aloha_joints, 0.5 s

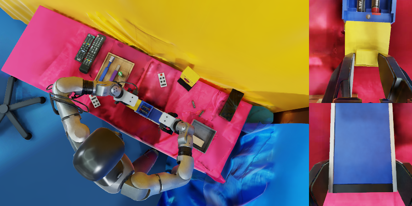R joints -60 -46 62 23 19 1 60, 267 -74 17, -11 58 -81, 99 15 -2, 66. L joints -83 78 -93 -21 -54 31 -26, 235 115 54, 9 -44 -89, -98 -19 0, 28. Camera 184 -74 1131, 11 8 -99, 62 -78 0
[-1.449, 1.364, -1.615, -0.371, -0.944, 0.548, -0.452, 0.34, -1.051, -0.795, 1.082, 0.394, 0.331, 0.024, 1.055, 0.81]

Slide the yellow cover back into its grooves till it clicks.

[-1.456, 1.396, -1.613, -0.379, -0.929, 0.501, -0.498, 0.00, -1.051, -0.784, 1.082, 0.391, 0.331, 0.025, 1.058, 0.31]
